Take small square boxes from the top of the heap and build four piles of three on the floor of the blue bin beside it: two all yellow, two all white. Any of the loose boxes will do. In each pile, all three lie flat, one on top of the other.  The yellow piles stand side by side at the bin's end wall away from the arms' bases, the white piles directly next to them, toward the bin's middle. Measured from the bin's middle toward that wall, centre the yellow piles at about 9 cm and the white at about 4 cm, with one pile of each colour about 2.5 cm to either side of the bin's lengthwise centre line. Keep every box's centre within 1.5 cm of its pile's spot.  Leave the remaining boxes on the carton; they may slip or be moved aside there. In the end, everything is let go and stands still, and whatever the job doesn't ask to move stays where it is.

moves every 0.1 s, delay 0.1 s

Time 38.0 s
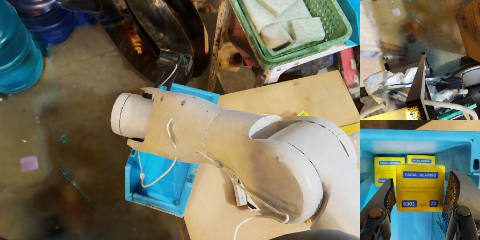C569 R508730343532585542593480469050e538627279 L409639297502583556600499498121e393605187

R499536503
R500530501
R501523500
R500513501
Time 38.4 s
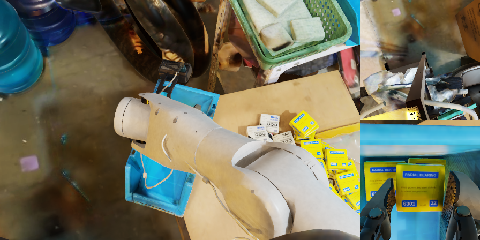C569 R508743344533585540593478470050e535642276 L409639297502583556600499498121e393605187

R500509500
R500504499500499500514
R500502499500499500510
R500500500500500500507
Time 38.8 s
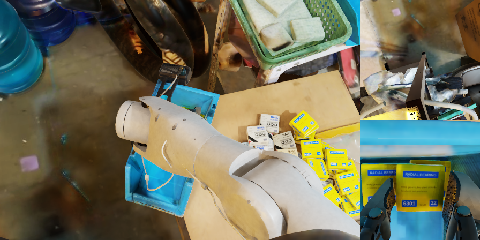C569 R508746344533585540593478470055e535646274 L409639297502583556600499498121e393605187

hold
hold
hold
R503498501499501498494
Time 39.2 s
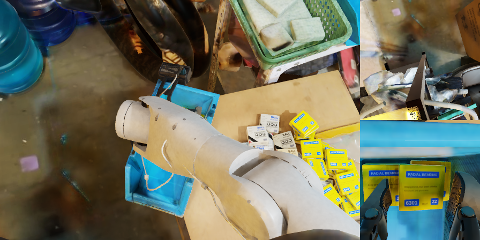C569 R508745345533585541593478470059e534646274 L409639297502583556600499498121e393605187

R505495504499501496494
R504494506501500496484
R503496503501500496487
R503499501500500497485
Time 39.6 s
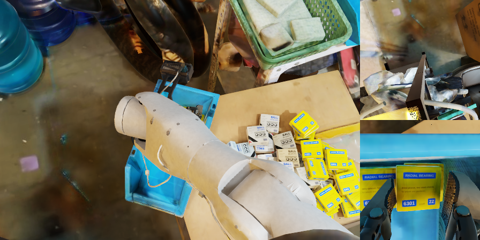C569 R510744345537585538591474469046e532649271 L409639297502583556600499498121e393605187

R502500499500500499491
R501499500500501499494
hold
R498489500
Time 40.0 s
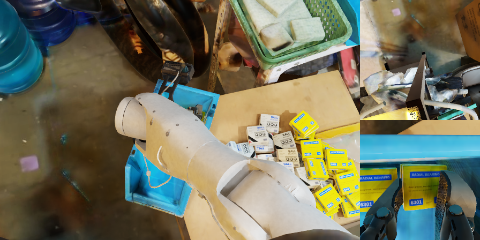C569 R511744345538584538591473469034e532647271 L409639297502583556600499498121e393605187

R496479499
R495469501501500501500
R496465501503500502500
R494459497508500507529
